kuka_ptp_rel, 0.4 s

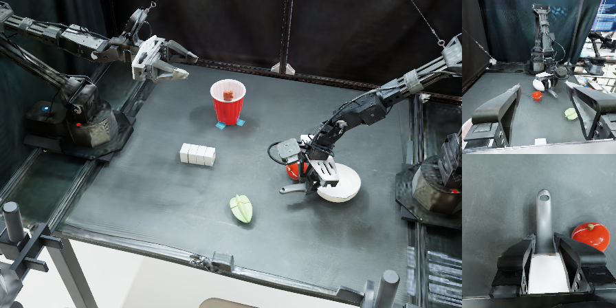R joints 9 -2 43 9 33 -26, -71 -144 42, -13 26 -96, 88 48 1, 26. L joints 1 -55 67 0 -12 -5, 8 168 295, 1 -100 -1, -100 -1 9, 67. Camera -858 -157 931, 68 18 -71, 25 -97 0

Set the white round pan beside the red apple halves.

R: PTP_REL {A1 -0.09, A2 1.39, A3 0.53, A4 0.58, A5 -1.90, A6 -0.79}
R: GRIP(0.0)
